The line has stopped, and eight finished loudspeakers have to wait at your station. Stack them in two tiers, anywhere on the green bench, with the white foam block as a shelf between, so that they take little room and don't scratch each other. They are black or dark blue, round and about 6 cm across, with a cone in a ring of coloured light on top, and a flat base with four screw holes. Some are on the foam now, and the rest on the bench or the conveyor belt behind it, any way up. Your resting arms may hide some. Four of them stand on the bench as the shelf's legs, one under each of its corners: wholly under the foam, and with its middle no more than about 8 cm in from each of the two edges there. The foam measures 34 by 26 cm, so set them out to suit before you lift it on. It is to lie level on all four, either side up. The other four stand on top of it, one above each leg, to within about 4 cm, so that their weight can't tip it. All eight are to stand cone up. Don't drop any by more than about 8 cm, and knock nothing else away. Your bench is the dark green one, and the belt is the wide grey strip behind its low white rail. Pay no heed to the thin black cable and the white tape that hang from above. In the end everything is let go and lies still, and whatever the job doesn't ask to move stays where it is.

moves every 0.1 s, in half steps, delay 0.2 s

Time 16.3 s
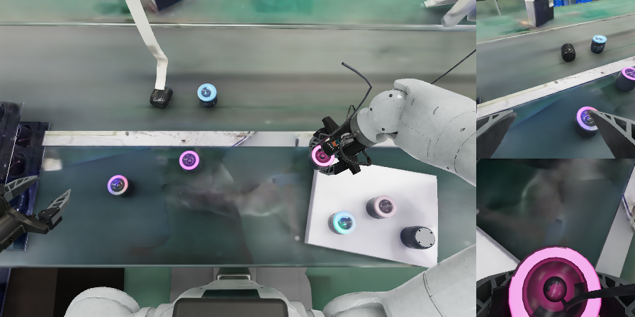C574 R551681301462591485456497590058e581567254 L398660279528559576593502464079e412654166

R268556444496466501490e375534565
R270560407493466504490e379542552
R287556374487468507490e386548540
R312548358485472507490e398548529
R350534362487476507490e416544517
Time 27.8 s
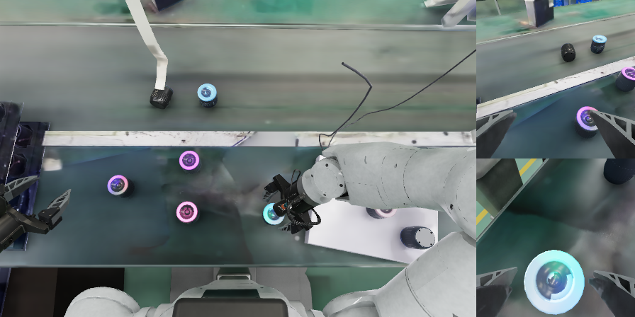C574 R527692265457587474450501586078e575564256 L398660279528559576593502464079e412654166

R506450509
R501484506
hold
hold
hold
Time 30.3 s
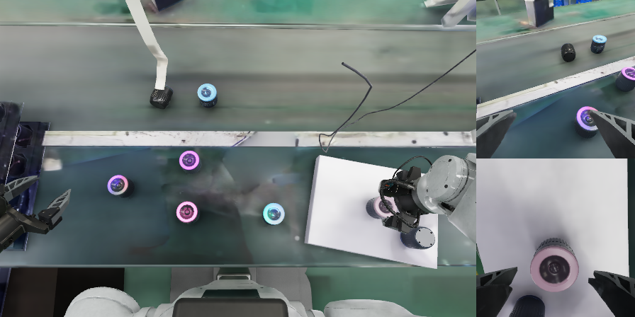C574 R598678270500600501534500594078e579551228 L398660279528559576593502464079e412654166

R498574490
R494568493
R497546495
R497528497
R498514498498500500460
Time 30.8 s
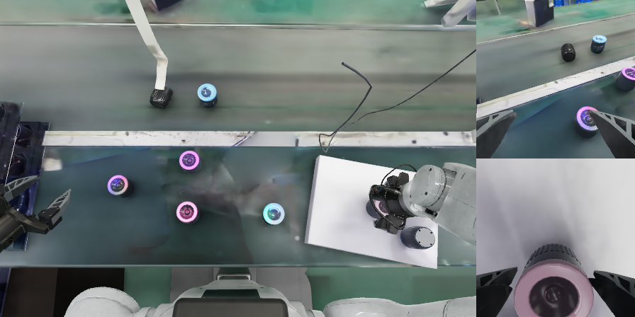C574 R599692270500600501534499594078e585556235 L398660279528559576593502464079e412654166

R498506498500500500460
R500502498500500500460
R500502498500500500460
R500502498498500500460
R500502498498500500460
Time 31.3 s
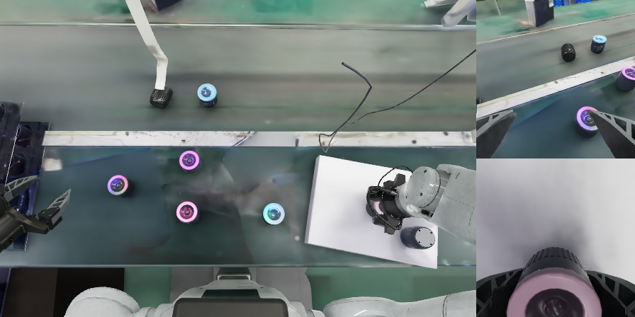C574 R599694270500600501534499594057e586558237 L398660279528559576593502464079e412654166

R500476498
R500452498
R501436504
R501436504
R501460504
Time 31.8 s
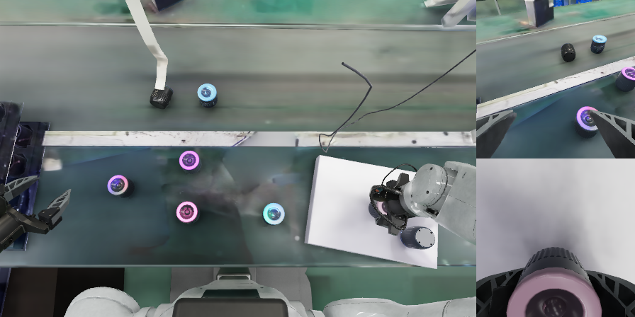C574 R599689269499600499534501594057e584555234 L398660279528559576593502464079e412654166

R501484504
hold
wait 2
R498496511502500498490e491498506
R495490540505500493490e475496524
R483484580505498487490e451496548
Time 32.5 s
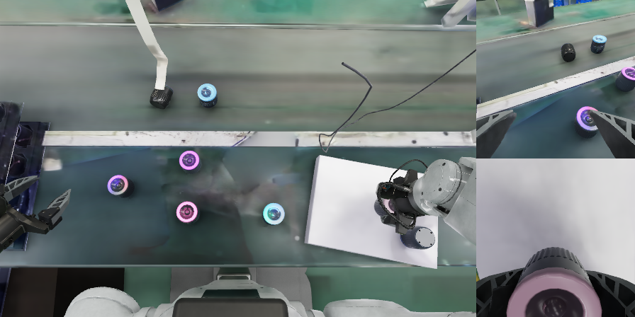C574 R599682270500600500534500594057e579552231 L398660279528559576593502464079e412654166

R460484614507494484490e430502569
R419494631507488484490e410510584
R373516629506484488490e398524591
R326544609502480498490e393538590
R293568574497480505490e394550584
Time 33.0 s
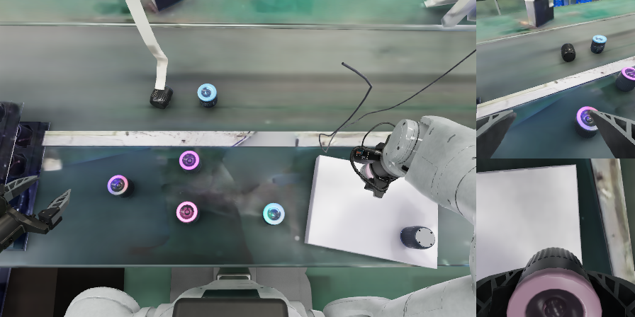C574 R587679294510599506532491594057e564553244 L398660279528559576593502464079e412654166

R280582532492480510490e401556570
R292584494487482513490e414558556
R330570475486488511490e433550540
R396546476491492506490e460532523
R457520489497496503490e484514510
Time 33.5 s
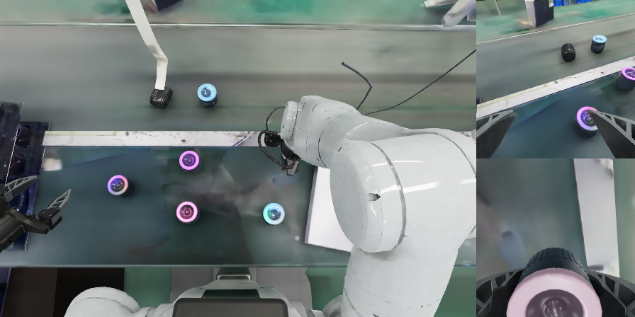C574 R537695305502600503520497598057e541563261 L398660279528559576593502464079e412654166

R489506498
hold
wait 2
R498518500
R498534500
R499532496
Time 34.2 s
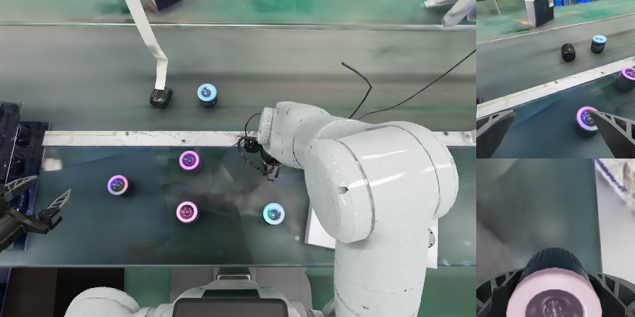C574 R528700303500600500518500598057e537567264 L398660279528559576593502464079e412654166

R502520498e518512514
R502508500500500500522e518506508
R498502500500500502522
R498500500500500502518
hold
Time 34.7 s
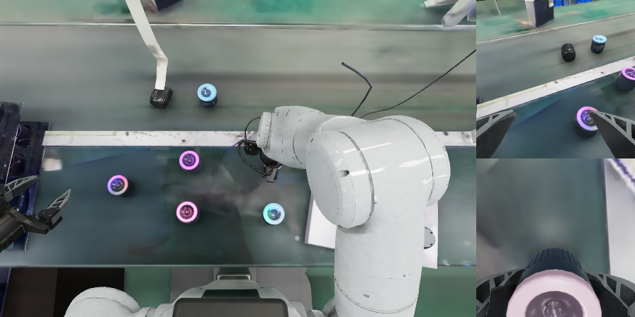C574 R528705303500600500518500598067e538571267 L398660279528559576593502464079e412654166

hold
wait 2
R500458498
R500416498
R498390509
R500388508
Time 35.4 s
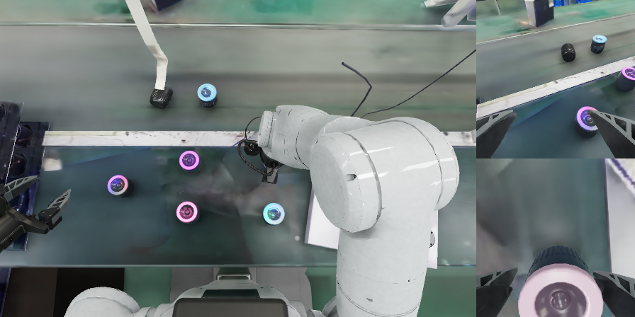C574 R528700302500600499518501598077e539568264 L398660279528559576593502464079e412654166

R500432508
R500474508
hold
hold
R526502498499504494500e502500502
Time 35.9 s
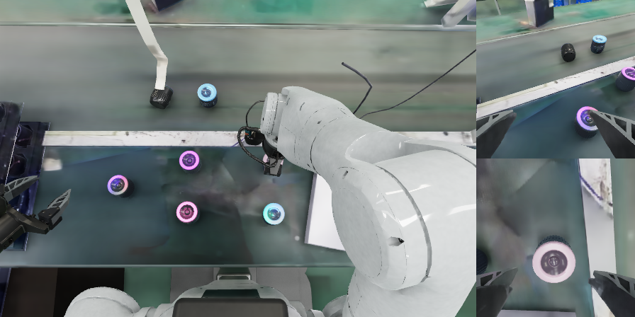C574 R528684303499600500518500598077e541558255 L398660279528559576593502464079e412654166

R595512487496514480500e516504507
R685522464489528461500e532508515
R752524426482540449500e548512522
R781512383475544442500e557516524
R780494340469546437500e561518523
R748474317466542440500e558520520
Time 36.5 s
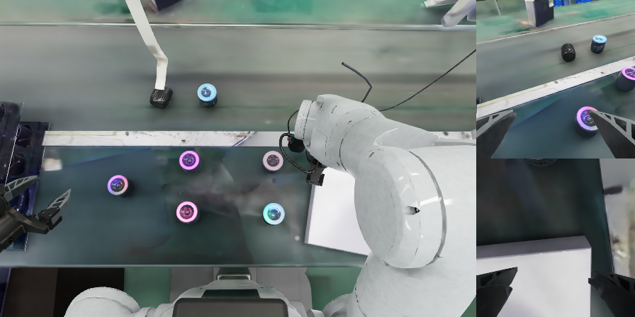C574 R568686293529595489537500593077e548560257 L398660279528559576593502464079e412654166

R698460316464536449500e551520517
R641456345468528460500e541516511
R580468400480516476500e526510506
R529488456492506492500e511504502
R508498488
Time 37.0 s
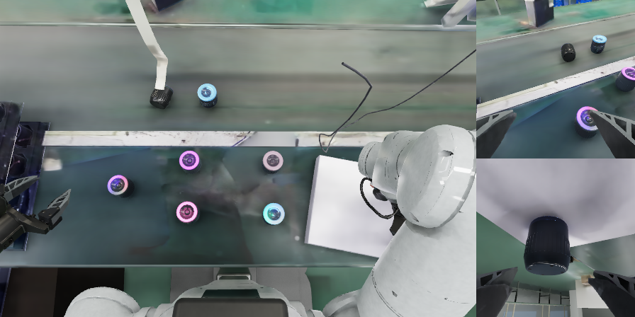C574 R619678253558567453563500578077e560564261 L398660279528559576593502464079e412654166

hold
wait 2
R503518495
R502536491
R504556489
R506568490e502558547
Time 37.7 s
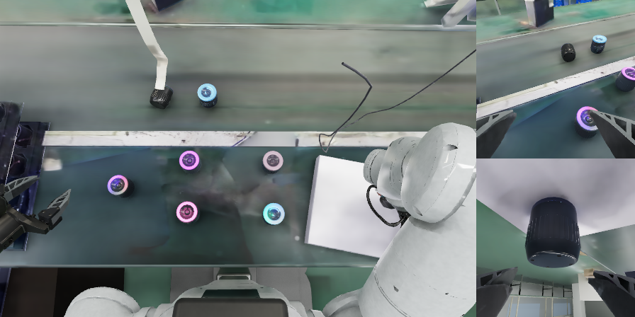C574 R622680250559564451564500577077e562566263 L398660279528559576593502464079e412654166

R505556493e489552543
R507530494
R504520499
R502512500500500500460
R498506502500500500460
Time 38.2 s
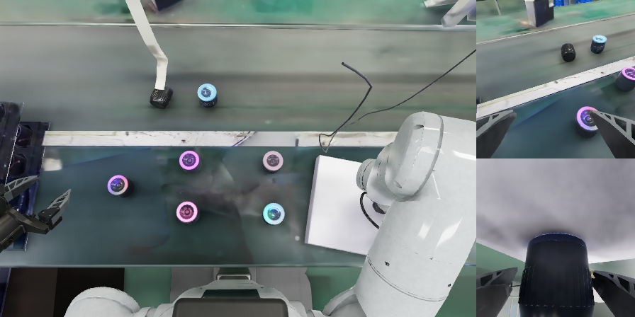C574 R623692248559564451564500577077e563576270 L398660279528559576593502464079e412654166

R499502504502500500460
R498502502502500500460
R498500502500500500460
R498500502500500500460
R498476502
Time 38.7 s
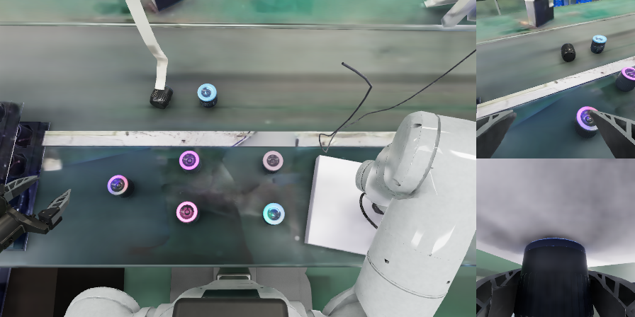C574 R623693248559564451564500577058e563576271 L398660279528559576593502464079e412654166

R498452502
R503434503e463452472
R504434501e460452468
R506456501
R504484499
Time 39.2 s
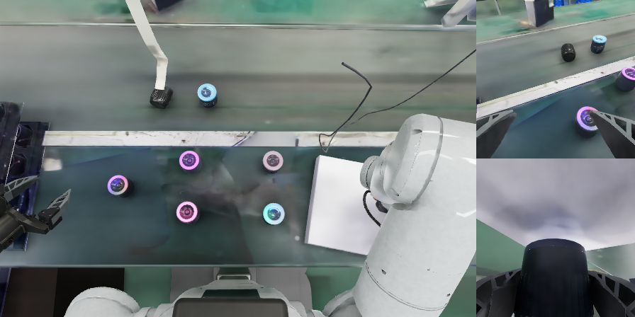C574 R622684248558564451564501577058e560571267 L398660279528559576593502464079e412654166

R502496498
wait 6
R501500506505504503490e507496496
R508504519514510507490e523488484
R521508538528518514490e547478471
R535508556542528521490e567472454
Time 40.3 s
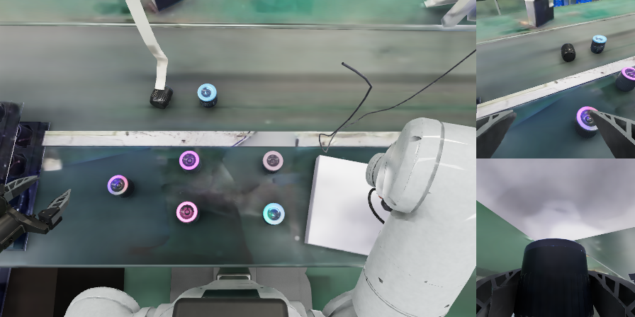C574 R623681248557566451566499575058e559566263 L398660279528559576593502464079e412654166

R553500570553534527490e586468435
R569492577562536531490e600472418
R584484573567536532490e611482401
R596480560569534534490e615498392
R604480544572530535490e615518384
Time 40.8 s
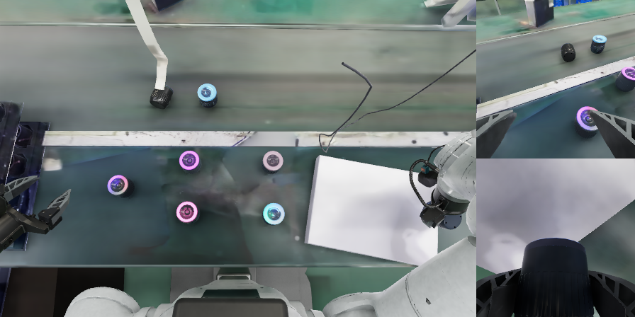C574 R634681264528593474584490554058e578562249 L398660279528559576593502464079e412654166

R606488523567526532490e611540385
R599504504562520531490e602562391
R583524494558514528490e593580403
R566540485548508524490e580592418
R542552486542502521490e565598436
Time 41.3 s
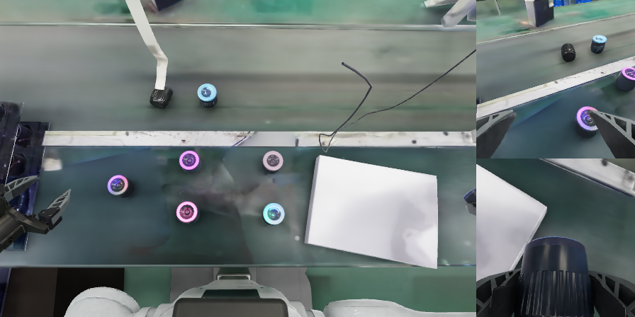C574 R658680271498596528595493530058e604570223 L398660279528559576593502464079e412654166

R524558490535496519490e551596454
R509560496530494514490e538590471
R502552502523494509490e527574484
R495540503516494507490e517556492
R497522507509496504490e509536496
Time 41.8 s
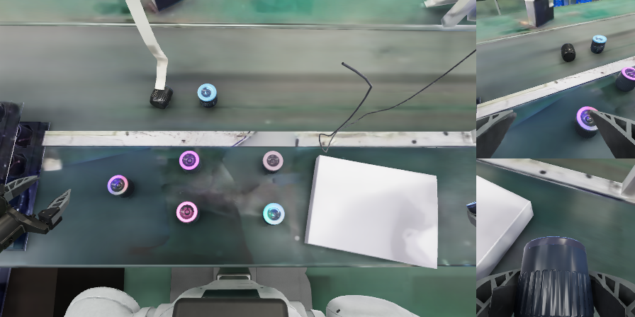C574 R665693268482581556595499532058e618591210 L398660279528559576593502464079e412654166

R499510504e504516499
R503500505
hold
hold
hold
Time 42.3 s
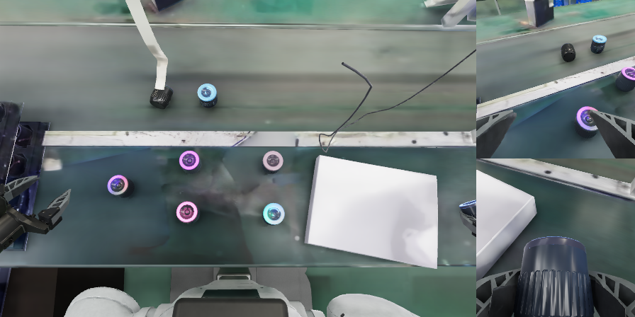C574 R664697269478577560594500534058e620598209 L398660279528559576593502464079e412654166

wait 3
R500524500
R500546500
R498542498
R501524496
R503508497500500498522
R501504496500500498522
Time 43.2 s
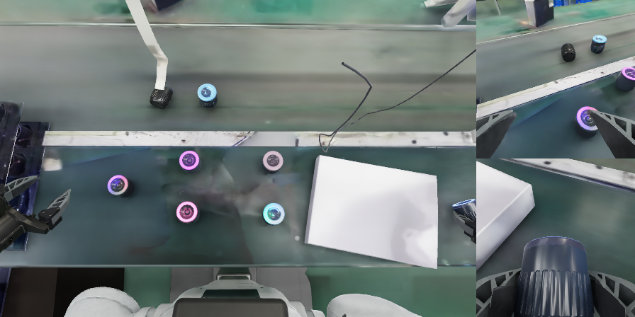C574 R664703269478576560594501534058e621603210 L398660279528559576593502464079e412654166

R499502496500500500518
R499502496
hold
hold
hold
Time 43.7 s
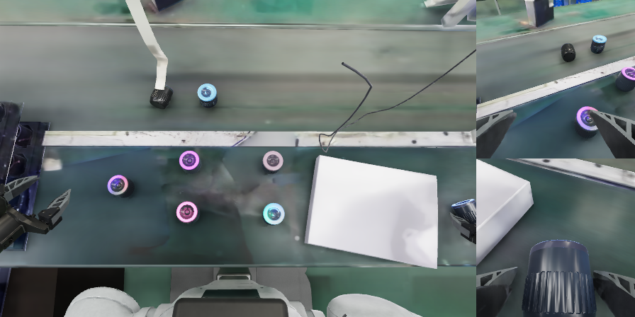C574 R664704269478577561594500534078e621602210 L398660279528559576593502464079e412654166

R502470491
R505436487
R511416483
R509418484
R507420484
R507418486
R504450491
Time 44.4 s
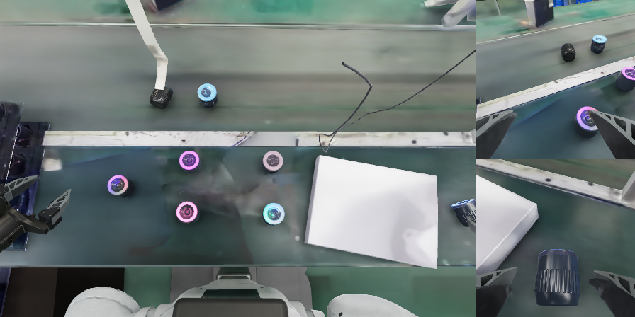C574 R665688265478577560594500534078e619593207 L398660279528559576593502464079e412654166

R502482498
hold
hold
hold
hold
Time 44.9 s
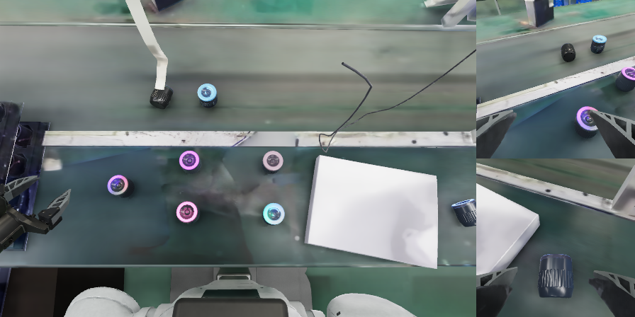C574 R666680264478577560594500534078e617587206 L398660279528559576593502464079e411653166

L503498503e496498501
L512496509498506500500e483490506
L527492519496516501500e466480514
L541490526494522501500e450470524
L553488533492528502500e442462532
L566490536490532502500e432452544
L580492535488536503500e430444553
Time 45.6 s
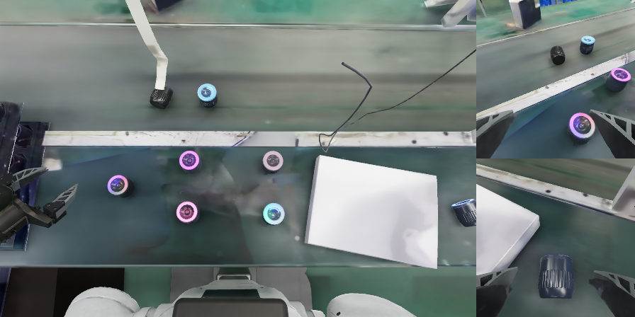C574 R666680264478577560594500534078e617587206 L404657284536561570588502453079e404649170

L591498531484540502500e429436565
L600504525482542502500e432430579
L606510515478544501500e439428592
L612516505474544502500e449428602
L614522495472544502500e460428612
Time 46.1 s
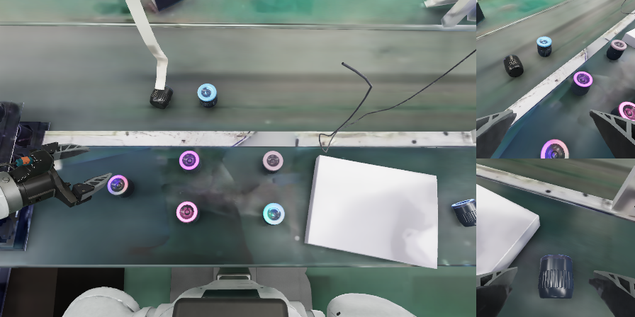C574 R666680264478577560594500534078e617587206 L427655292556569546567495425079e387634187

L613528485472542504500e475432614
L607532476470540505500e487438616
L601532465470538505500e499444615
L592532461470534505500e511454610
L582532457472532504500e519458602
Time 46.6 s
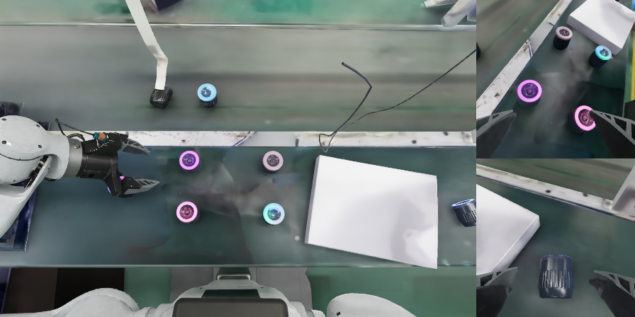C574 R666680264478577560594500534078e617587206 L456660288565576504535476409079e379617215

L571528459477528505500e525466593
L557524460479524507500e526474578
L545522465483518506500e524482562
L533516472486512503500e520488545
L517510484492508502500e512494526
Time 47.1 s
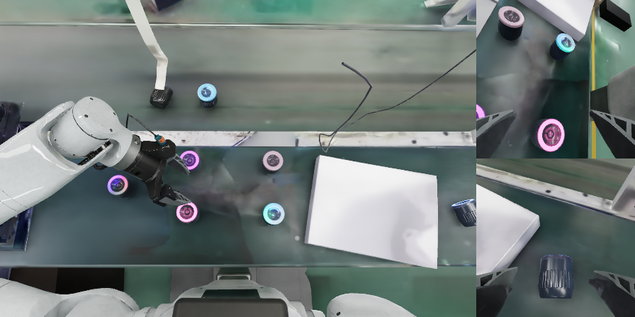C574 R666680264478577560594500534078e617587206 L475667278559576472513457411079e384608238

L505506495e505498511
hold
hold
hold
hold
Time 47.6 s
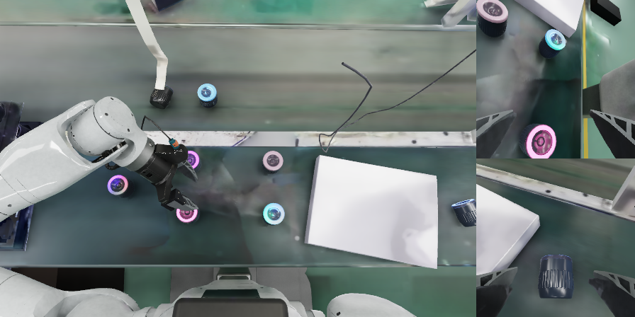C574 R666680264478577560594500534078e617587206 L478668275556575466509453412079e386606244

L504502501e503498505
L520504506504506499500e511492520
L540508512510510498500e523482538
L559514515514514497500e537474553
L576518518516518496500e550468567
L592520518518520496500e566462575
L606524515519520494500e581458576
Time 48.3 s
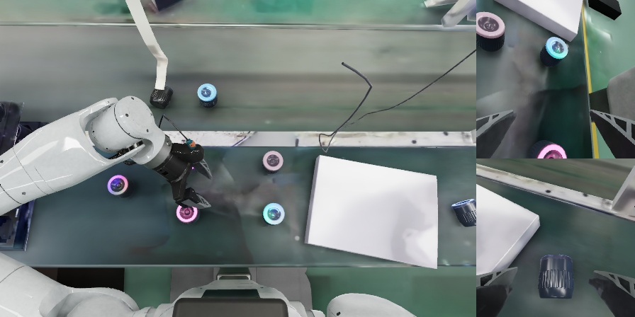C574 R666680264478577560594500534078e617587206 L488671277555576467501459409079e392602252

L613528511521518493500e592456571
L618532506521514493500e603456567
L619534502521512491500e613458556
L615538499519508492500e619462547
L608540496519506494500e621466534
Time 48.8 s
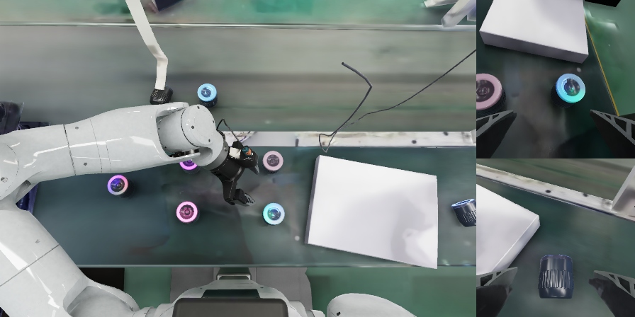C574 R666680264478577560594500534078e617587206 L518678280557577472484477404079e415593270

L597540494520504496500e618472522
L585538495518500496500e609478512
L571534496516498496500e595484503
L554528496514498497500e578488499
L538520497510500498500e558492495
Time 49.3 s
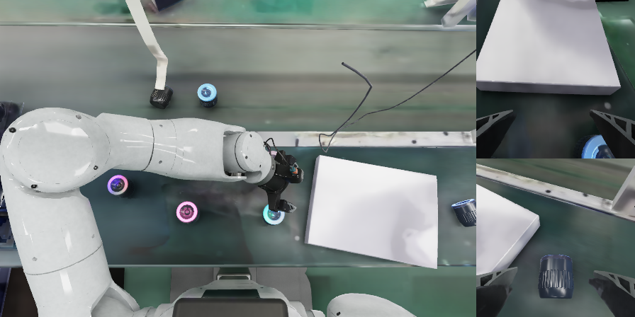C574 R666680264478577560594500534078e617587206 L544687279562577483481494402079e443586277

L521512501506500499500e534494496
L507504505e514498497
L501500504
hold
hold
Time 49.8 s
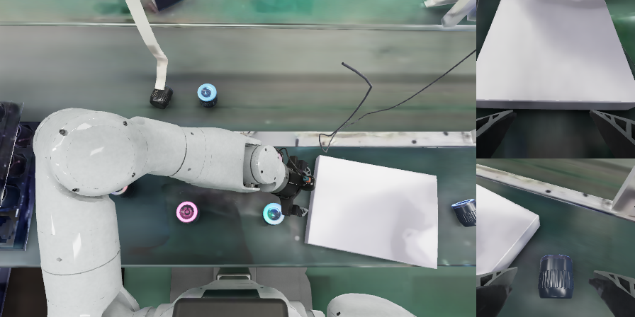C574 R666680264478577560594500534078e617587206 L551691278563577487481500402079e455584277

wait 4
R496502501500496498500e500502502
R486508501495484495500e501500506
R472516502492470492500e500500510
R460522505489460488500e501498514
R451528503486450485500e500498516
R447526502486442485500e501498520
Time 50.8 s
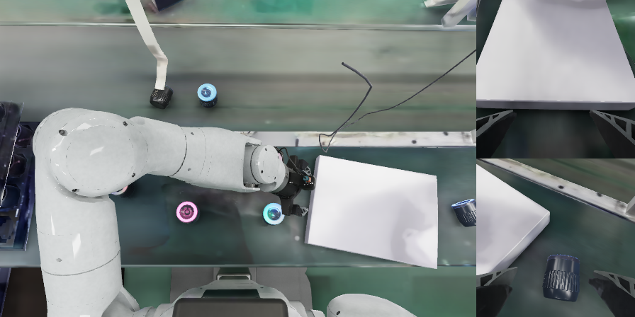C574 R662682264473580553588497548078e617587207 L552691279563577488481500402079e455584277

R451524499486438485500e499498523
R456522496486436485500e499498523
R462520496487438487500e499498521
R470516496489444488500e498500519
R476514495491452490500e500500516
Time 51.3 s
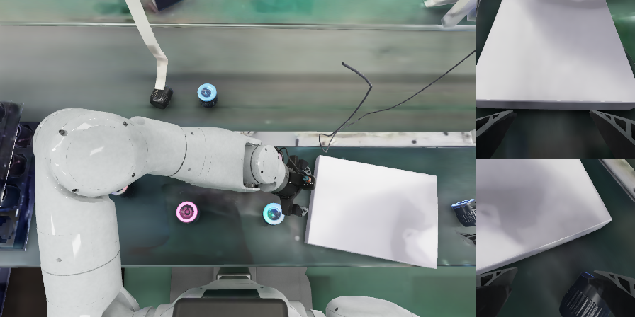C574 R651688262465590524550496587078e617586212 L552691279563577488481500402079e455584277

R483510496492464494500e499500513
R489504498495478495500e500500508
R496502499498490498500e499500504
hold
hold
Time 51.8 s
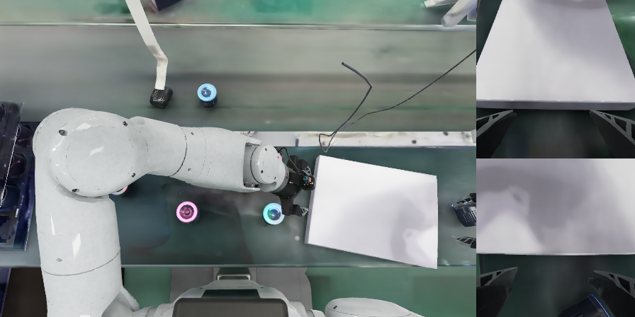C574 R646691261466594506519500598078e616586215 L552691279563577488481500402079e455584277

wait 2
L500500502e500502500
L503500505500504500500e504502501
L505500505e504504501
L503502503e502504502
hold
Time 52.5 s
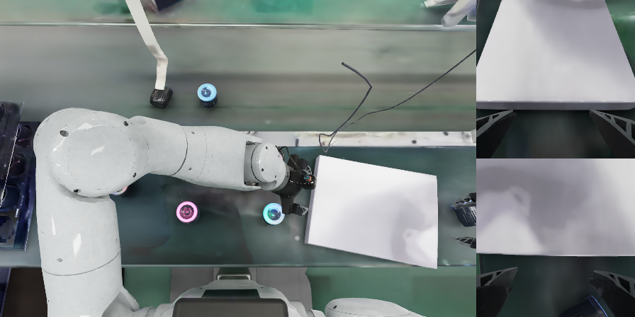C574 R646691261466594506518500598078e616586215 L552690279563577487480500402079e455584277

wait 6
R502500498500502500500e499500496
R503500493500504500500e500500490
R502500491e501500485
R499502494e500500490
hold
hold
